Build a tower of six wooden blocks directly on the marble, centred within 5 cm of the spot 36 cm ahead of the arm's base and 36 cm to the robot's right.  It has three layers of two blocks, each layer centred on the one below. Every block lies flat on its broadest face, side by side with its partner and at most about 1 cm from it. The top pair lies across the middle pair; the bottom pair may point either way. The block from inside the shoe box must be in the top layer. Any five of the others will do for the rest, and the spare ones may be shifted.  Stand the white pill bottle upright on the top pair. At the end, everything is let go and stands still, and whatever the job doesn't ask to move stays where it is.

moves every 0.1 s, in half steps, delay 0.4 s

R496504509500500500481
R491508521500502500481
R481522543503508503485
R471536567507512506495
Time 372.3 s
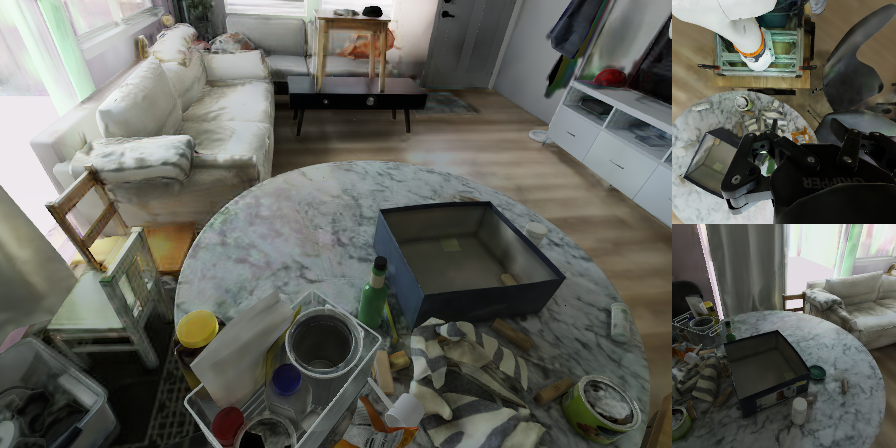C539 R561546274517596478426498433088e653481231

R473536568507514504500
R474546574509518504500
R471552576511522504500
R471554578513524505500
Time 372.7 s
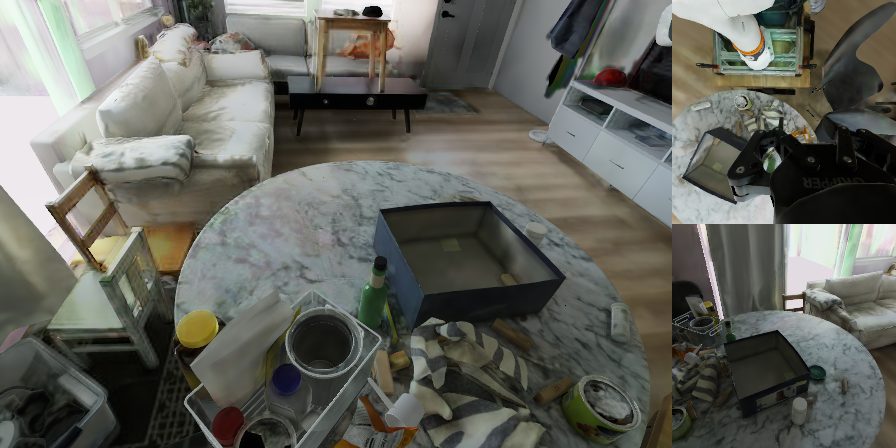C539 R559547277515596478425497434070e651481233

R470556582514524503500
R469554585514524503500
R467554585514524503500
R467554585514524503500
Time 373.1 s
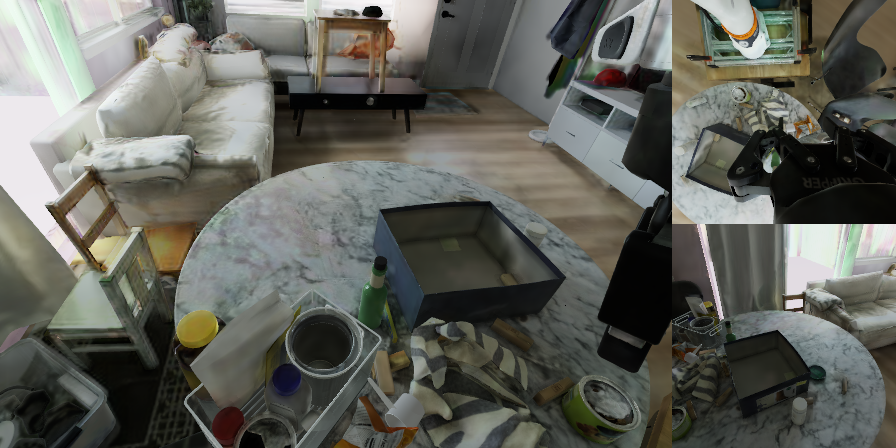C539 R554554287511597480419496441070e647480236

R467556585514524503500
R468556583514522503500
R468558581512522501500
R468562581512520501500
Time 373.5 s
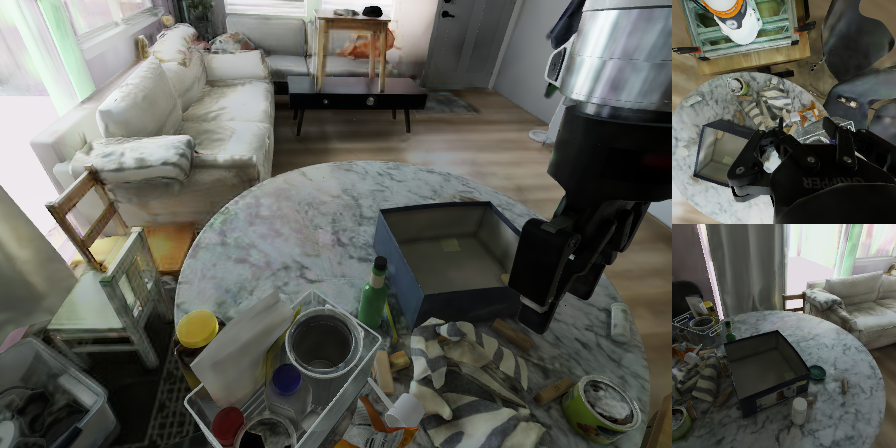C539 R549561298506598484414497450070e642479240

R467562579512520501500
R467564577512520501500
R465566576512518501500
R466566574512518501500
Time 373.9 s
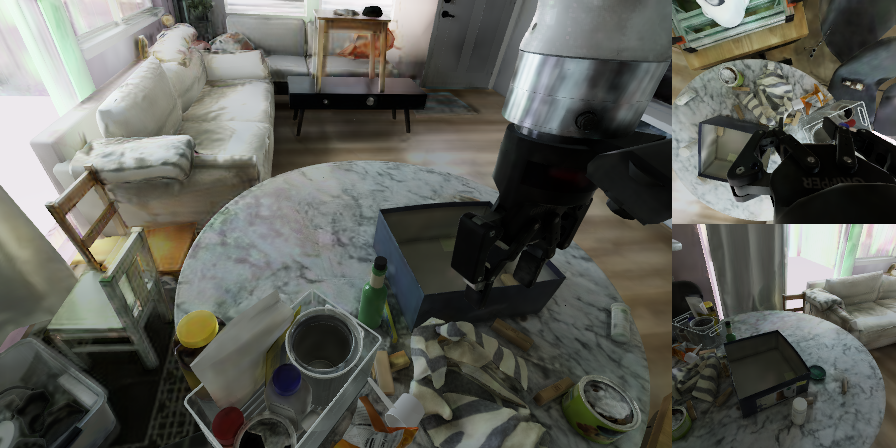C539 R544569307503599488409498458070e637478245

R464566574512516501500
R464566572510516500500
R465562566508514500500
R471548557508512500500
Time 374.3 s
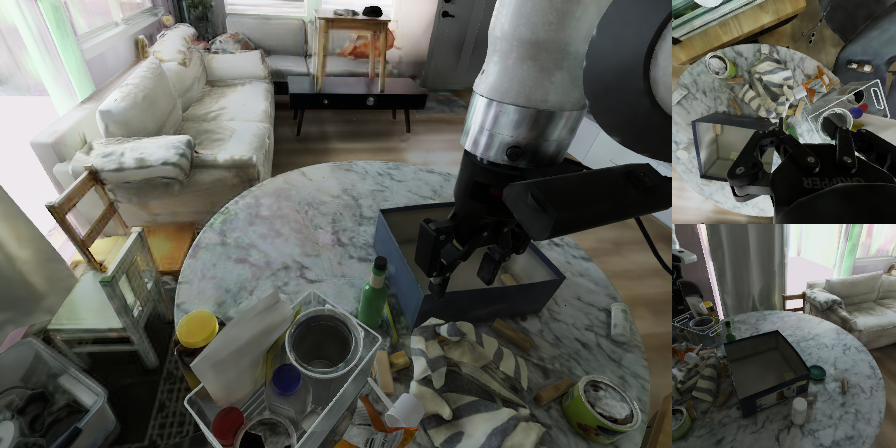C539 R539580318501600493406498467070e630479253

R475540550506510499500
R479532542506508499500
R482526537506506499500
R487522534506506499500
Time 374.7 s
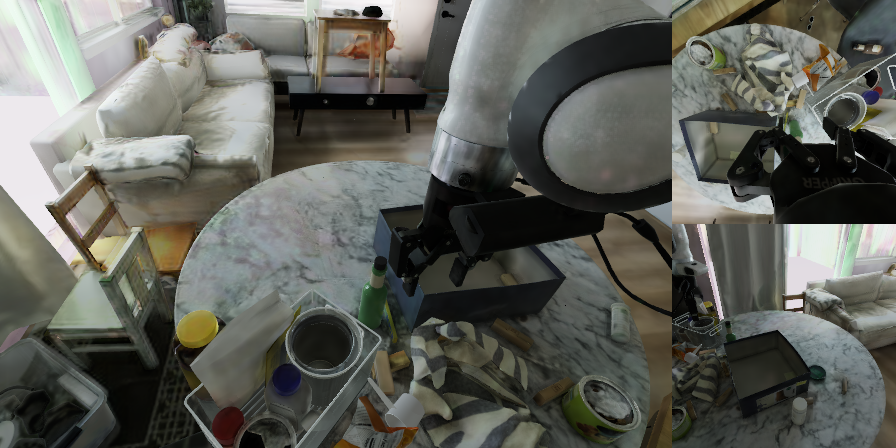C539 R535590326500600496404499473070e624481260

R489520530506506499500
R490516528506506499500
R493512525504504501500
R495510523
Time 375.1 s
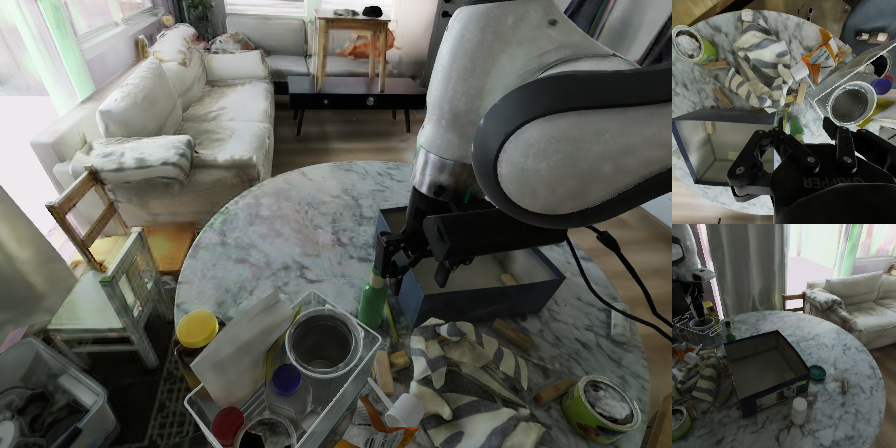C539 R533595330500600497403499475070e620482264

R497512522
R497514522
R498510518
R499506516
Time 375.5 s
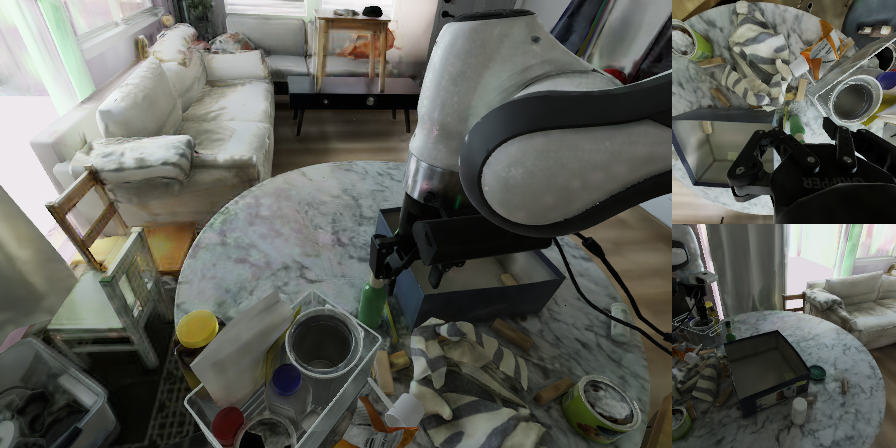C539 R532597332500600498403499477070e619483266

R499502516
R499498516
R499498516
R499498512
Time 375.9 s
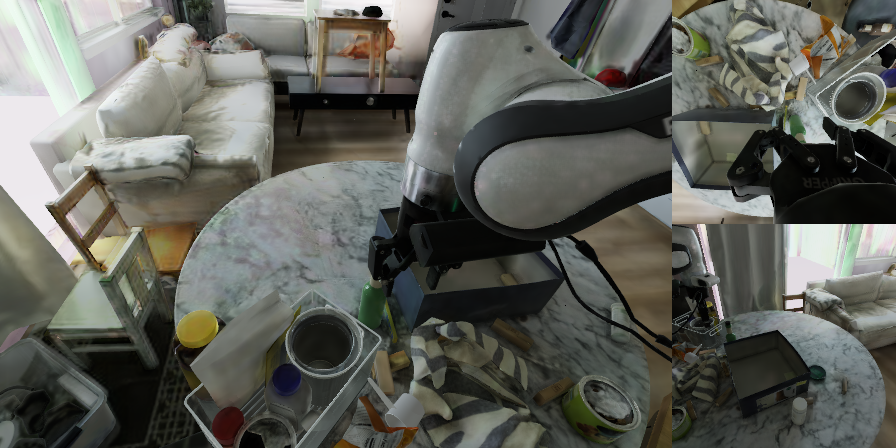C539 R532599333500600498403499477070e618483268

R500500508
hold
hold
hold
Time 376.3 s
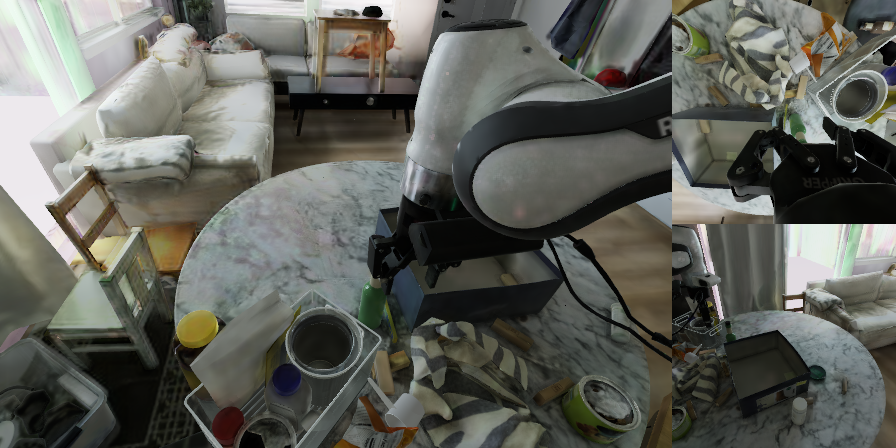C539 R532599334500600498403499477070e618483268

hold
hold
hold
hold
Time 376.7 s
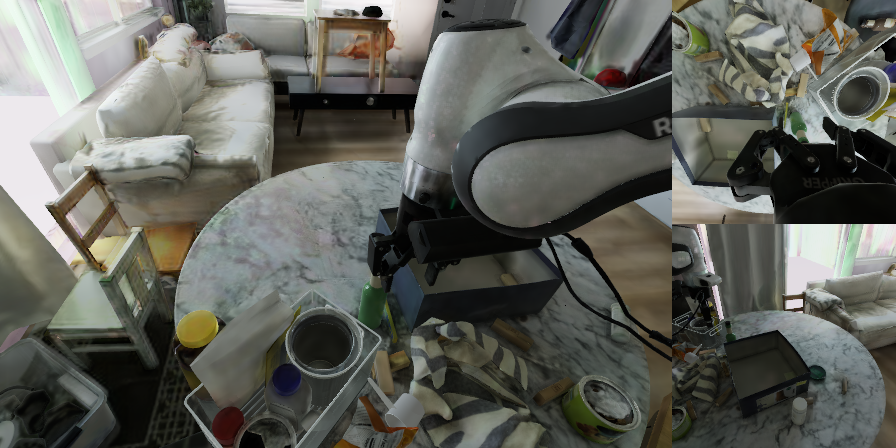C539 R532599335500600499403499478070e618484268

R501494504498502500470
R500490510496504499470
R496516518487512503473
R491544521476518505483
R491574502465524509492
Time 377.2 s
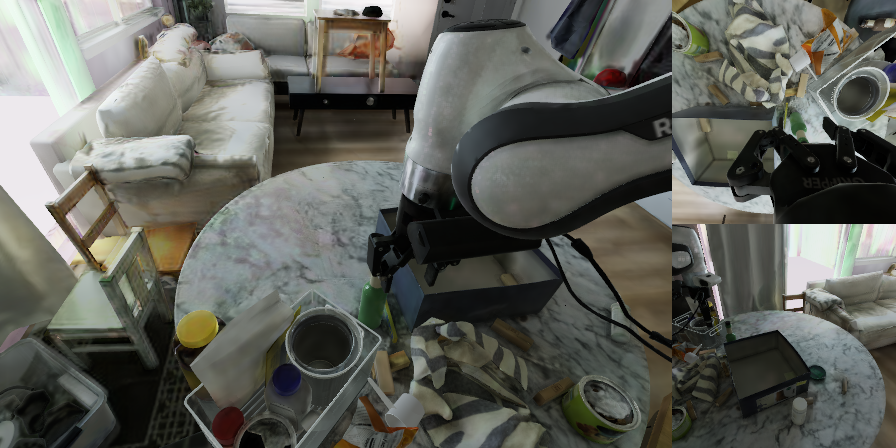C539 R532599335500600499402499478067e617484269

R491590486459528512500
R486598479462524514500
R480596477468518514500
R478590479475512513500
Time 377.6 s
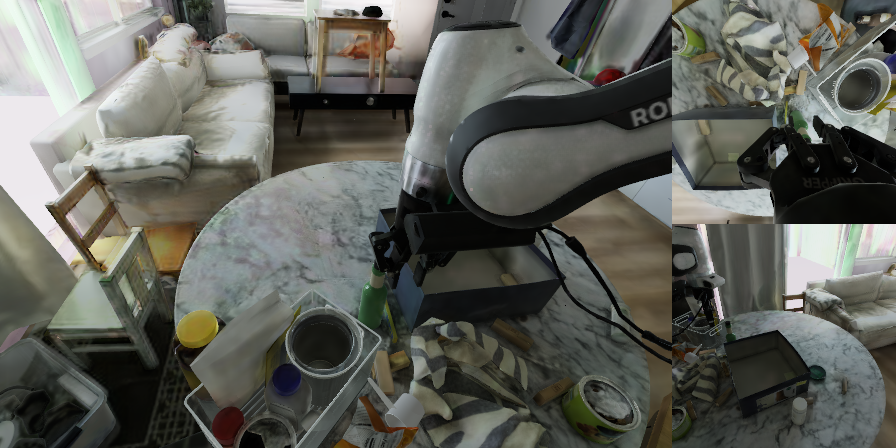C539 R532602338497600494401496486039e616485272

R476582478481508512500
R478570481487504512500
R479558483490502510500
R483546484492500509500
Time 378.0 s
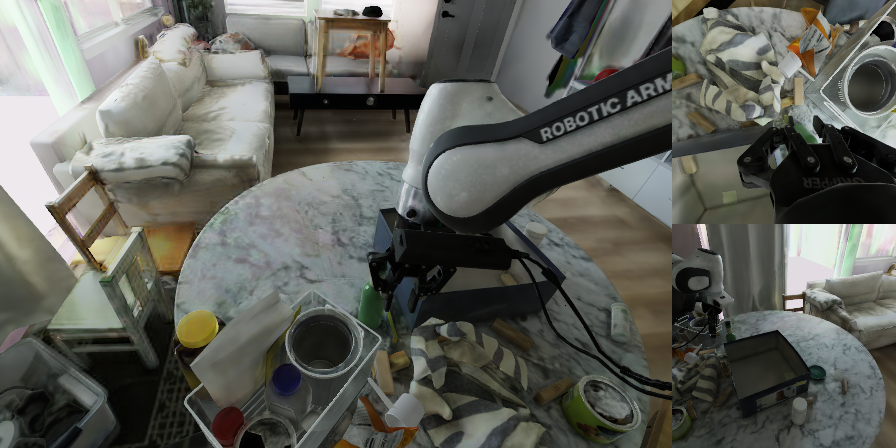C539 R531617335491597479400491499040e611490281

R486532487494500507500
R488526489496498507500
R490520490497498505500
R490518490497498505500
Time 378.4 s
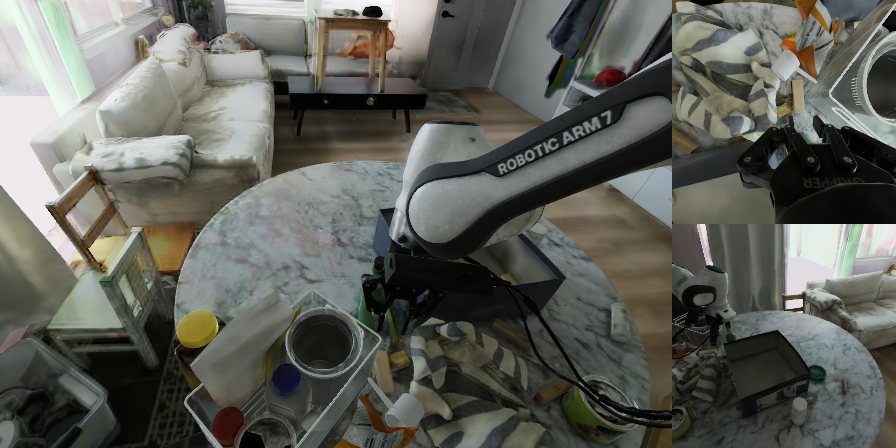C539 R529628333489596474401489503040e608494286

R492518488497498505500
R492516490497498505500
R494514489497498505500
R497512487497498505500
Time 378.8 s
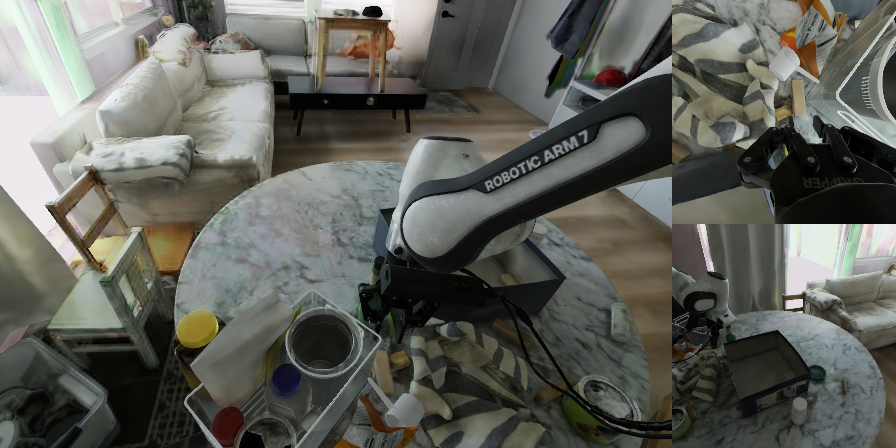C539 R528632332488596474401489503039e606496288

R497508487497498505500
R499504487497498505500
R498502489497498505500
R498500489497498505500
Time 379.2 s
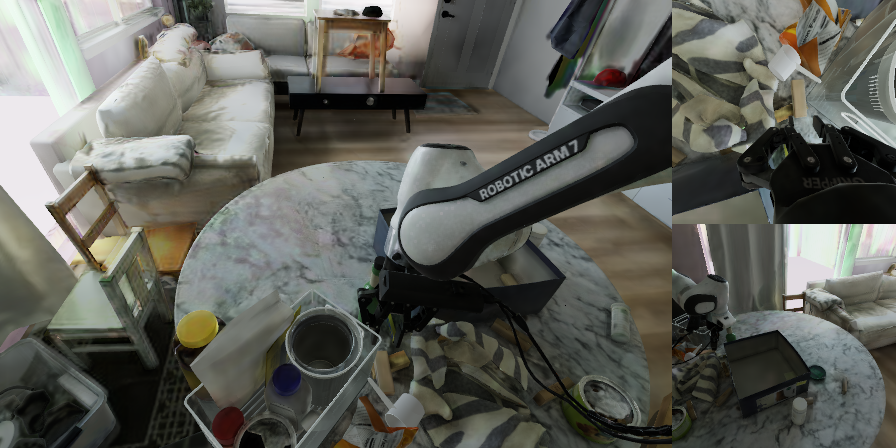C539 R528634332488596474401488503039e606497288

R498500489497498505500
R498500489497498505500
R500500490
R504502493
R505502495
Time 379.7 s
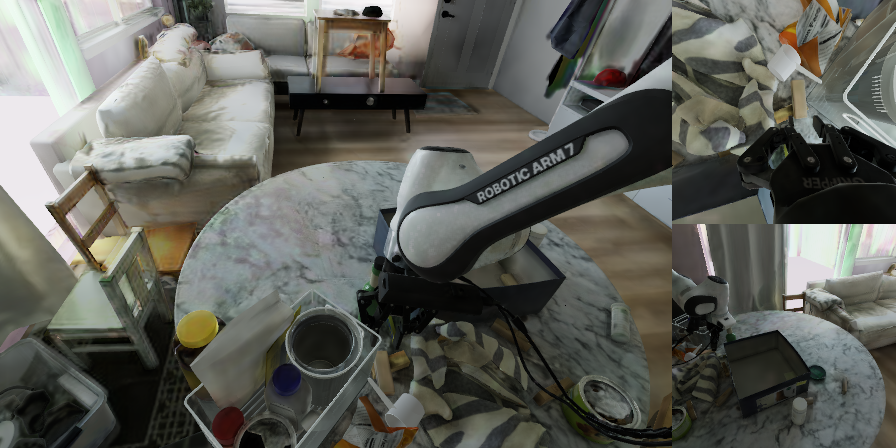C539 R528634332487596473401488503039e605497289

R505500497
hold
hold
hold
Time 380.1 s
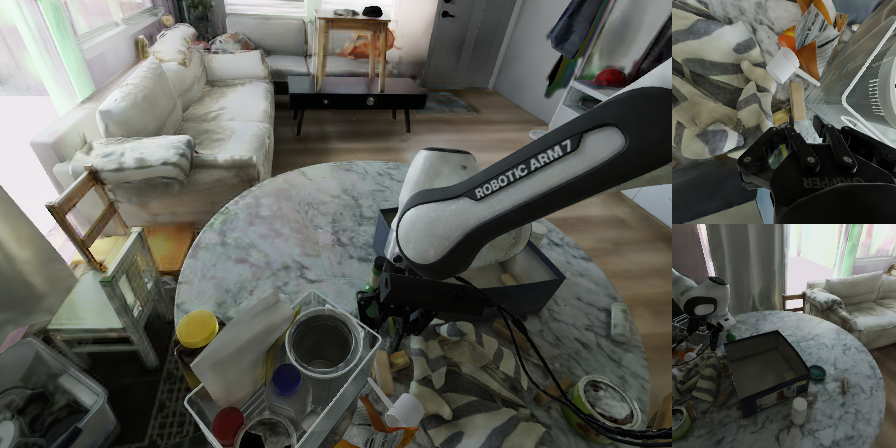C539 R527635331485595472401486503040e605497289

R502496500
R502496500
R500496500
R500496500
hold
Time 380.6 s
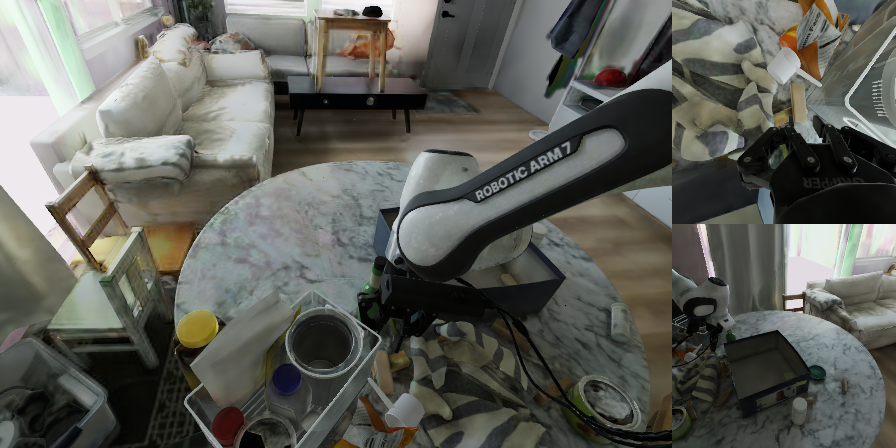C539 R528635331486595472401486503040e605497289

hold
hold
hold
hold
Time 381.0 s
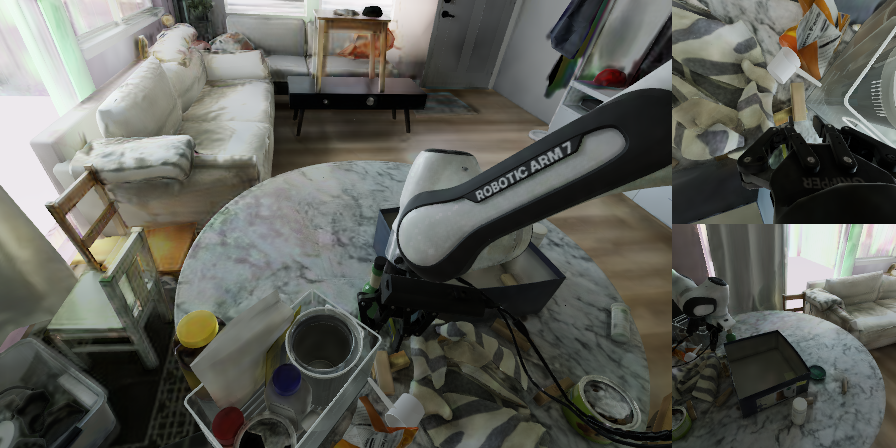C539 R527635331486595472401486502040e605497288

R498510498
R497518497
R497520497
R494526499
R492528500
R489530502
R491532502
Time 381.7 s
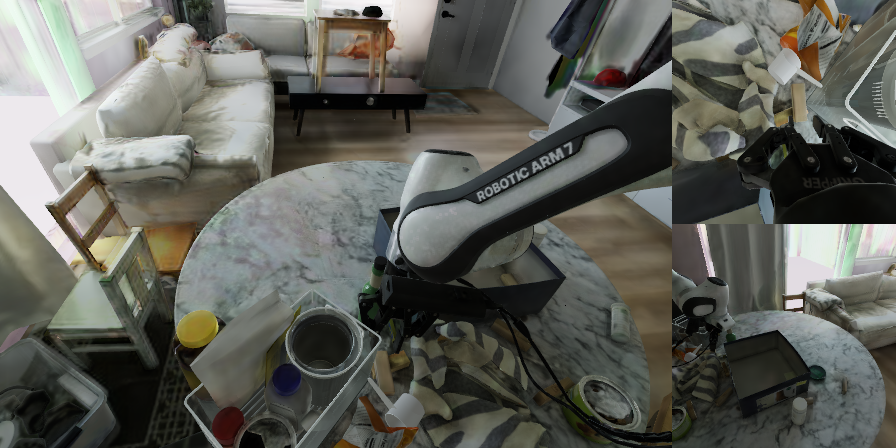C539 R528635330486595472401486502040e605497288

R494532501
R494528501
R493522503
R491518504
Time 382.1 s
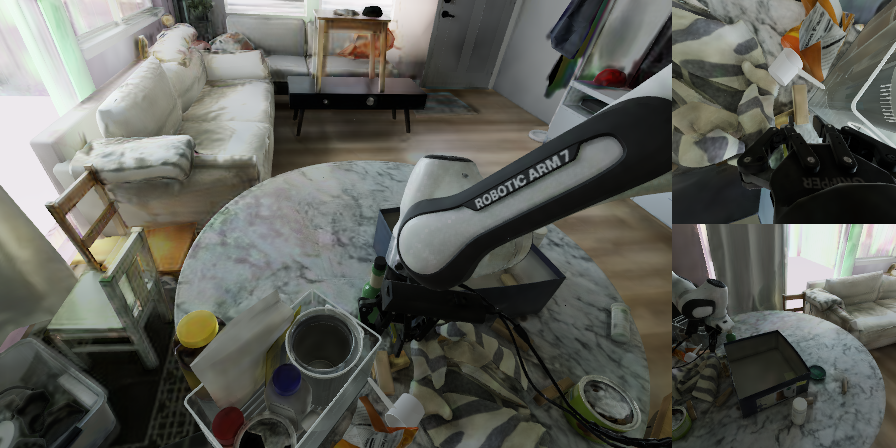C539 R528637329486595472401486502040e605497289

R491514504
R491514504
R491512504
R493512505
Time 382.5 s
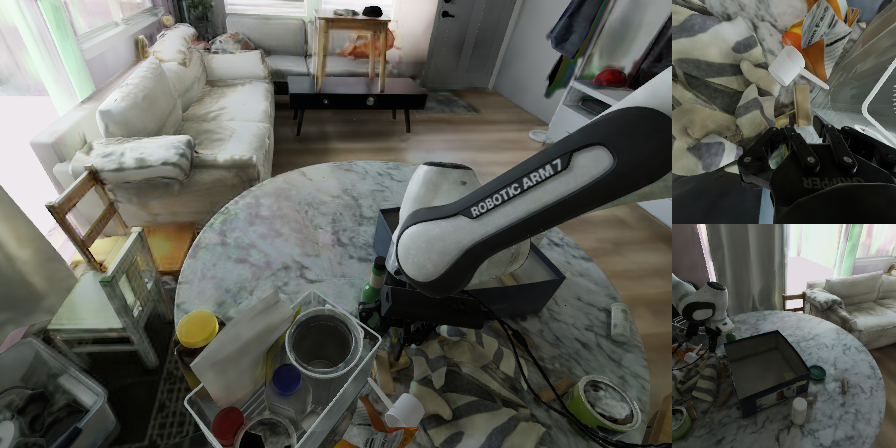C539 R528639329486595472401486503040e604498289

R493508505
R493504505
R493500505
R493498505
R496498501
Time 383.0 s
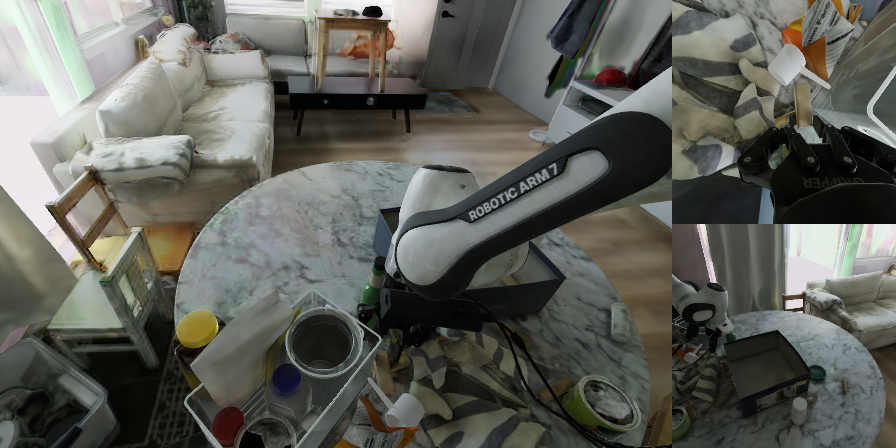C539 R528641329486595473401486503040e603499290

hold
hold
hold
hold
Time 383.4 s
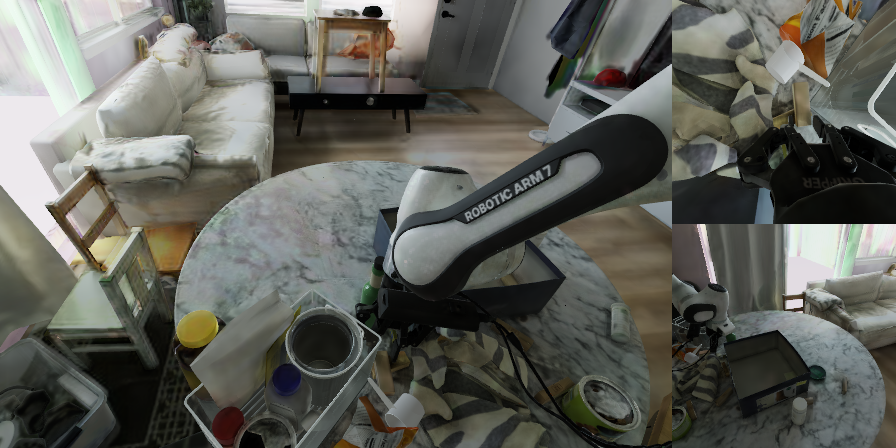C539 R527641330486595473401486503040e603500291

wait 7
R502500498500500500460
R502498498500500500460
R502498500500500500464
R502498500500500500473
R502500498500500500474
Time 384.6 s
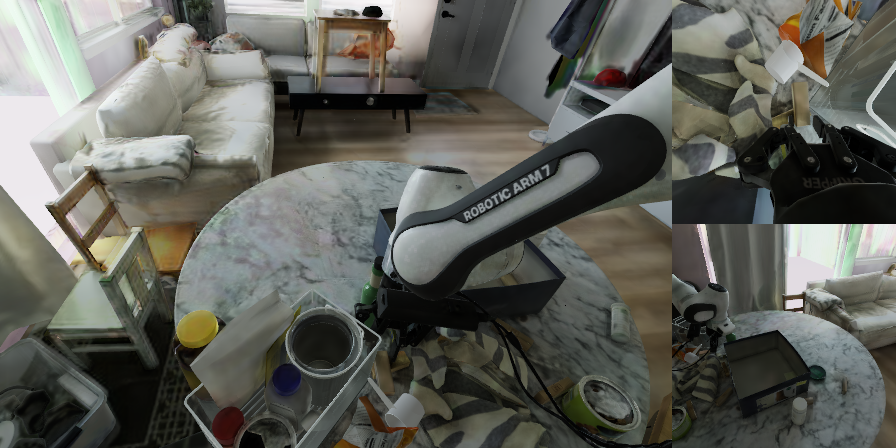C539 R527641329486595472401486503037e603500291

R502500498500500500475
R502500498500500500475
hold
hold
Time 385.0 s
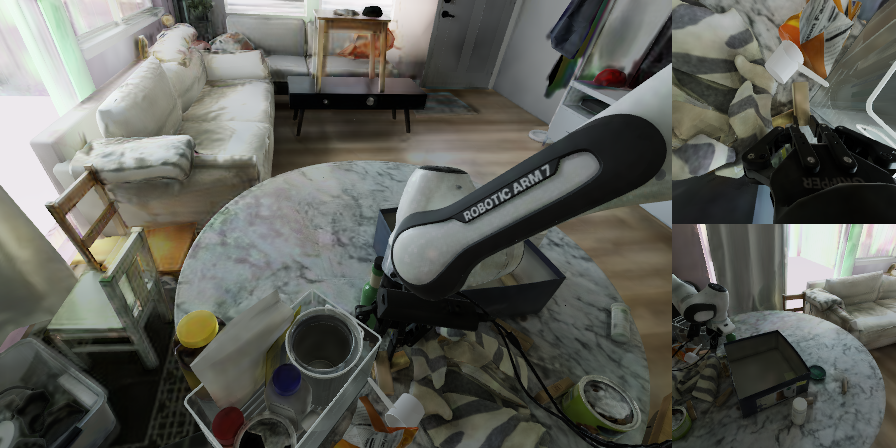C539 R527641329486595472401486503026e603499290

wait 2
R502492500
R504486501
R508470502
R512456503
R519434506
R528418512
R547398520500498498490
R562386528502496498490
R586382537502492498490
R604384541502490498490
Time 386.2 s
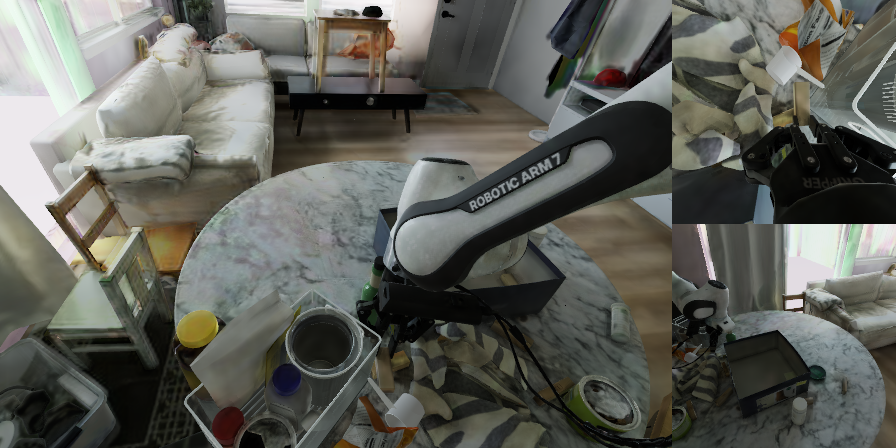C539 R527636330486595472401486502025e605497289

R621394545502484498490
R630404544504480499490
R624424543504476499490
R614440539505476497490
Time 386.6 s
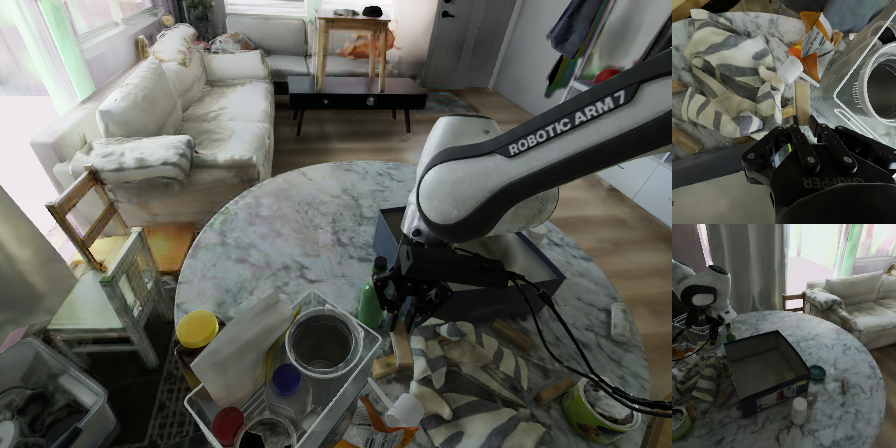C539 R536620335486595470401485499025e613491282

R607450537505476495490
R602458538505474495490
R602462540505472495490
R601464544505470495490
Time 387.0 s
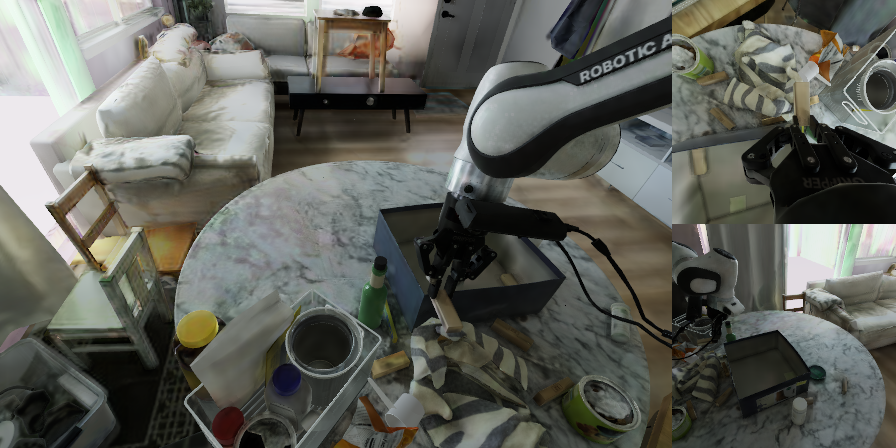C539 R550608340487594469402483491025e620486277

R602466547505470495490
R602466551506468493490
R601466554506468493490
R602472557505468495490
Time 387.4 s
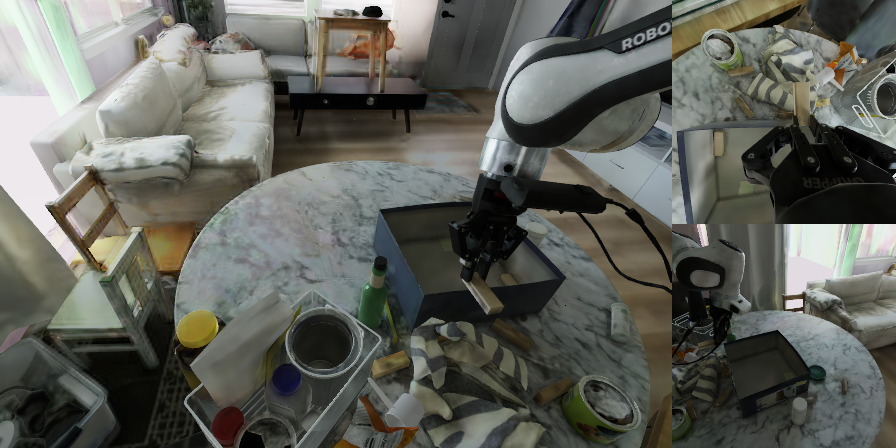C539 R565602345491594467404483477025e624484274

R602476557505466495490
R604480557505466495490
R578484545506474493490
R576488545506474493490
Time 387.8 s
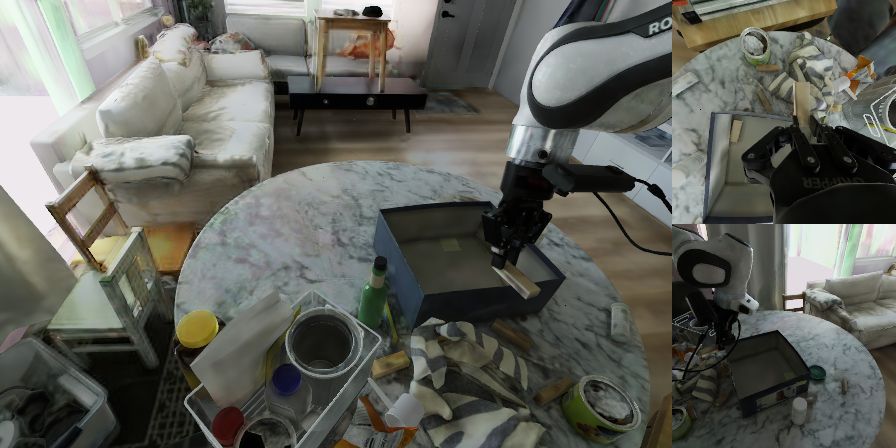C539 R579598350496594467409483463025e627483274

R582494548506472493490
R595496553506468493490
R578498547504476493490
R579506550504474493490
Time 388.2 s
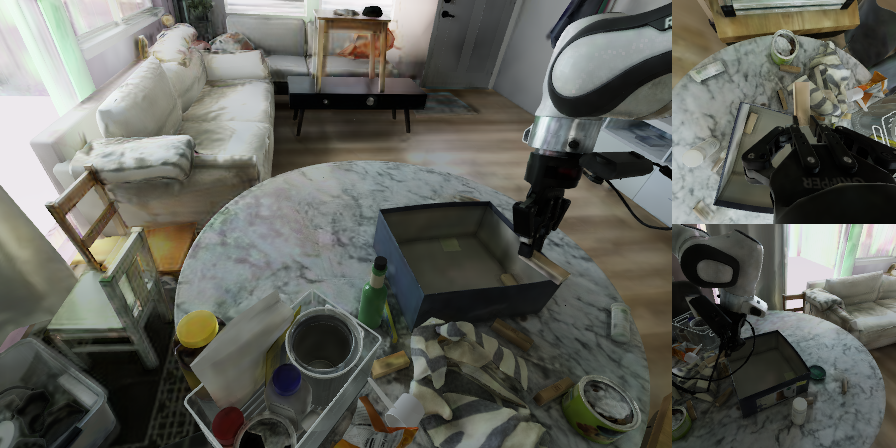C539 R590597355500594467415482450025e629483275

R581514552504472493490
R592520557504468493490
R575518553504476493490
R574526555505476495490
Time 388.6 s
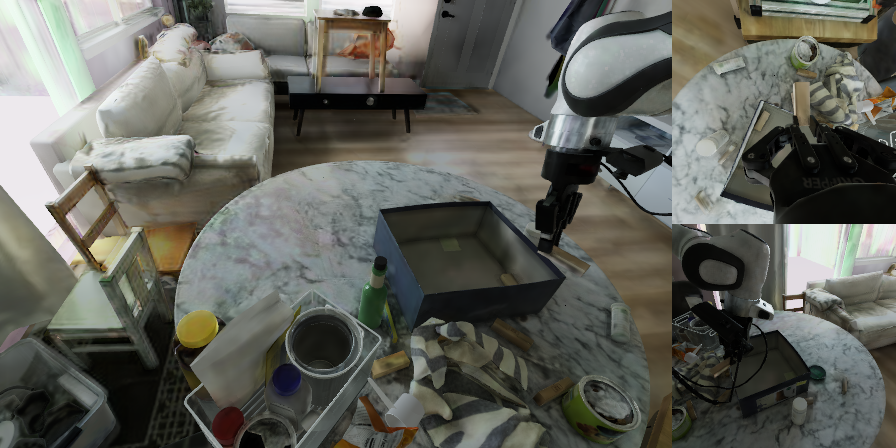C539 R600597359503595468422483440025e630483275

R576536557505474495490
R585546563508470493490
R568538556508476493490
R568544556508476493490
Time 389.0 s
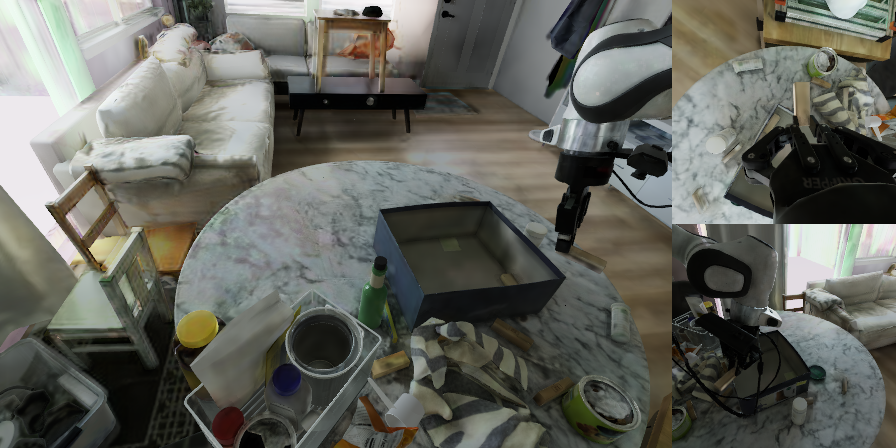C539 R611599362508594468431482430025e631484278

R568550554508476493490
R578560558508472493490
R563548548508480493490
R564556546508480493490
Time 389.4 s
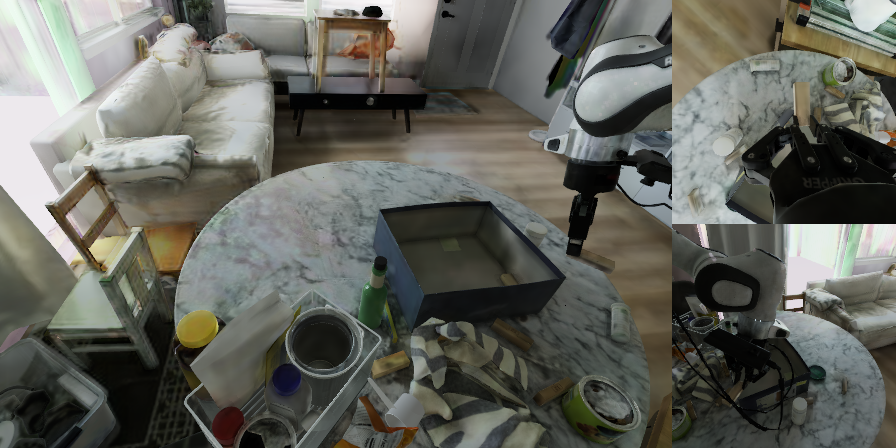C539 R620605366511594469440481422025e631485282

R564562546508478493490
R570570548508476493490
R557556541508480493490
R557562541507482495490
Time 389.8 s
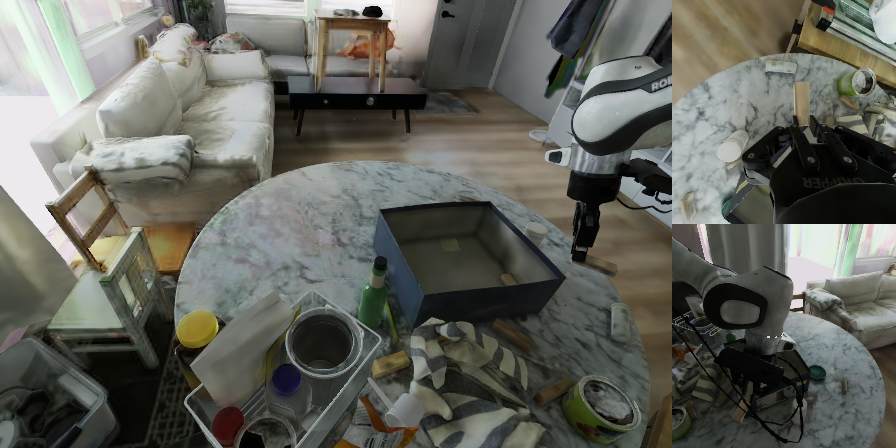C539 R627612369514594470448481417025e632487286

R556568543507480495490
R560574546510480494490
R550560542508484493490
R545560538508486493490
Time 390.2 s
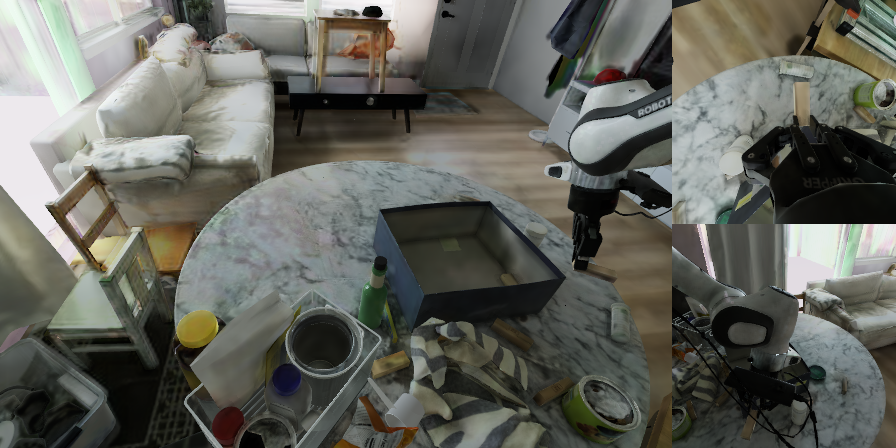C539 R635621372516595472456481412025e632491292

R537554537507486495490
R535550538507488495490
R529538535508490493490
R527534535508492493490
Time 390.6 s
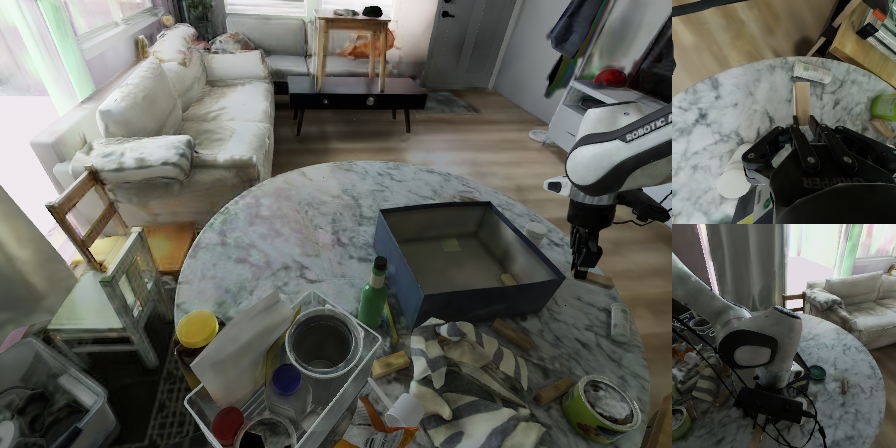C539 R640631374518595473462482409025e632494297

R523530536508492493490
R521528535508494493490
R519524535508494493490
R520522533507494495490
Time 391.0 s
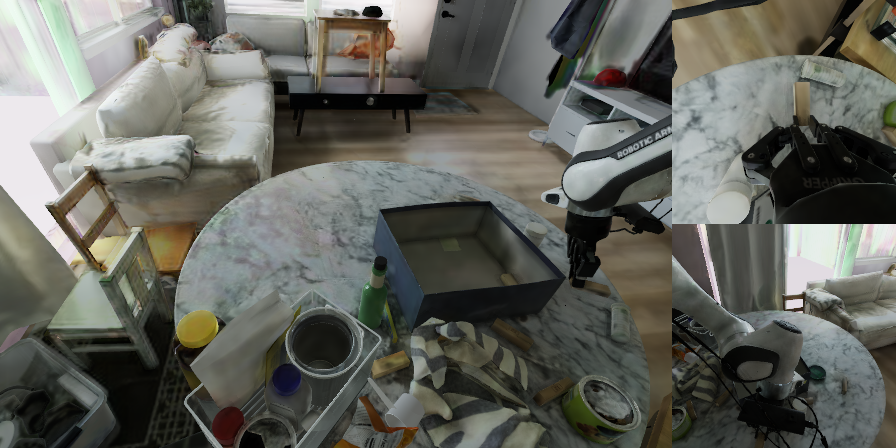C539 R643637375519595474465482408025e633497301

R518522530507494495490
R518520530507496495490
R516518528508496493490
R514516528508496493490
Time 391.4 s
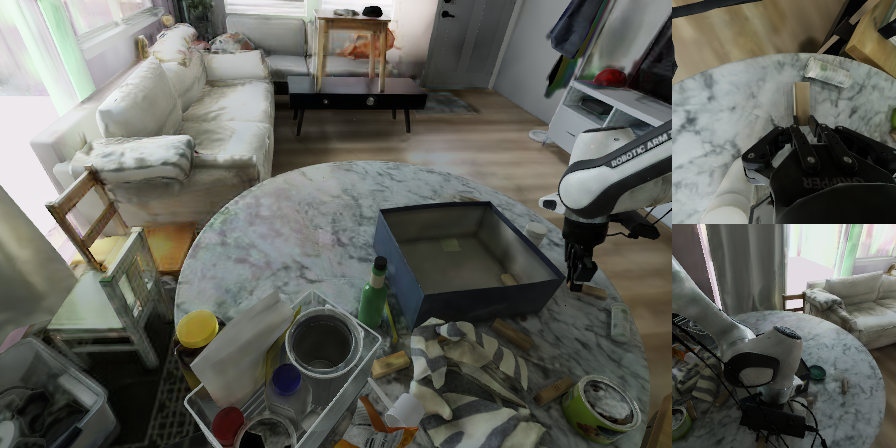C539 R643640375519595474466482408025e632498303

R514512528508496493490
R514508528510496494490
R514506530510496494490
R514504528507496495490
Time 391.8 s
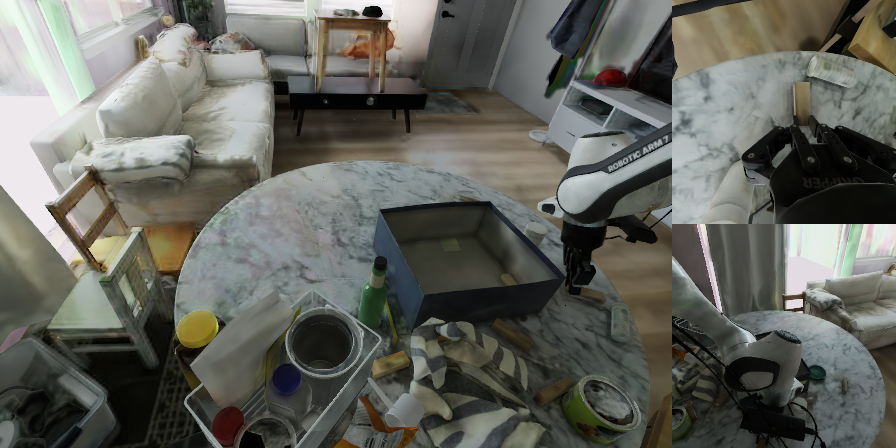C539 R643643375519595474466481408025e632499304

R515504526507496495490
R515504526507496495490
R513504523507498495490
R509504516
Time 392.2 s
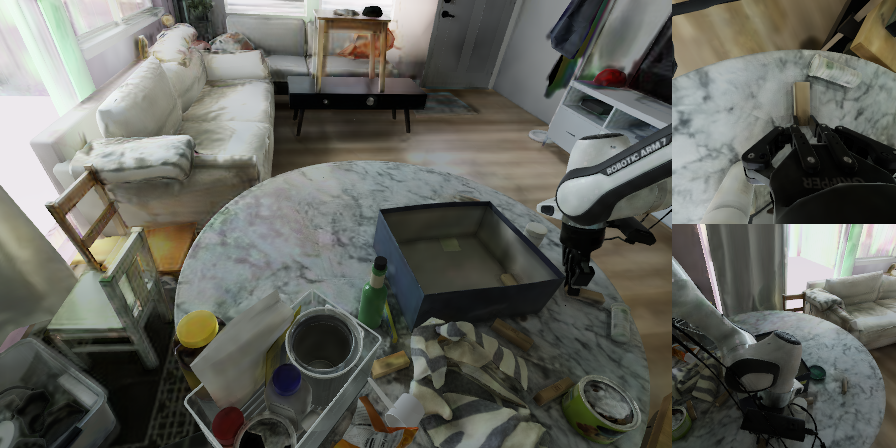C539 R643643375519595474466482408025e632500304

R504502511
R501502506
hold
hold
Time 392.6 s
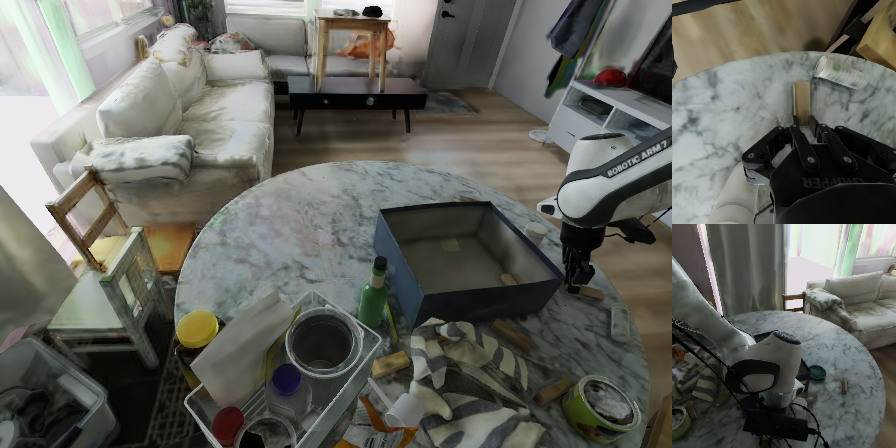C539 R645644378521595478468485406025e632500305

hold
hold
hold
hold
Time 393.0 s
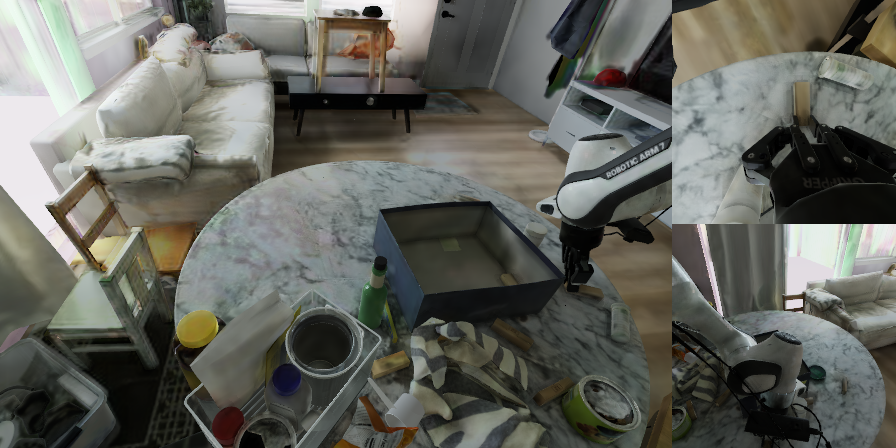C539 R645644379522595478467486407025e632501305

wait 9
R498504498
R498508498
R498508498
R500508498
R500506500500500500527
R500506500500500500527
R500504500500500500527
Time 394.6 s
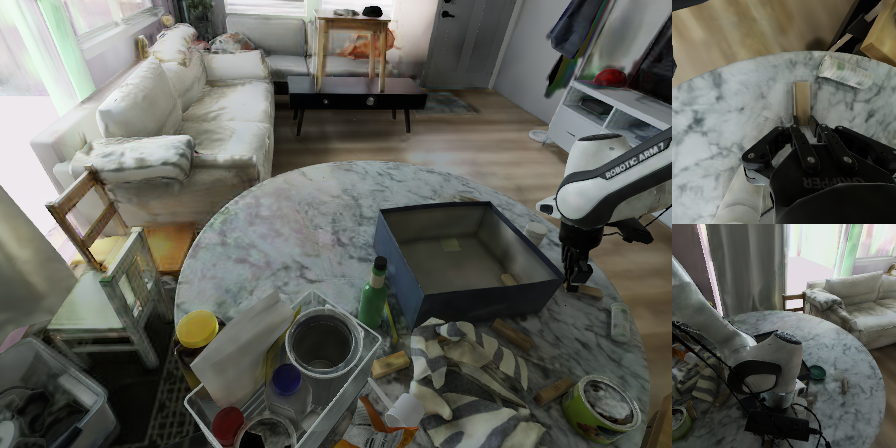C539 R645644378521595478467486407025e632501305

R500504500500500500518
R500502502500500500510
hold
hold
